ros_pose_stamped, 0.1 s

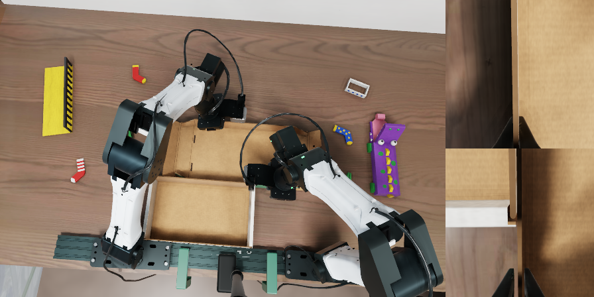R 202 -105 43, 0 23 -97, 100 -1 0, 7. L 379 45 25, -5 -33 -94, -100 1 5, 3. Camera 10 23 925, 31 1 -95, 6 -100 1
right_pose: {position: {x: 0.2019, y: -0.1048, z: 0.0433}, orientation: {x: -0.705, y: -0.699, z: -0.082, w: 0.083}}
right_gripper: {position: 0.0074}
left_pose: {position: {x: 0.3787, y: 0.0448, z: 0.0248}, orientation: {x: 0.696, y: -0.698, z: 0.098, w: 0.137}}
left_gripper: {position: 0.0026}

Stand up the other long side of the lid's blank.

right_pose: {position: {x: 0.2016, y: -0.1038, z: 0.0435}, orientation: {x: -0.703, y: -0.702, z: -0.082, w: 0.083}}
right_gripper: {position: 0.0419}
left_pose: {position: {x: 0.3626, y: 0.0488, z: 0.0061}, orientation: {x: 0.701, y: -0.694, z: 0.064, w: 0.153}}
left_gripper: {position: 0.0000}
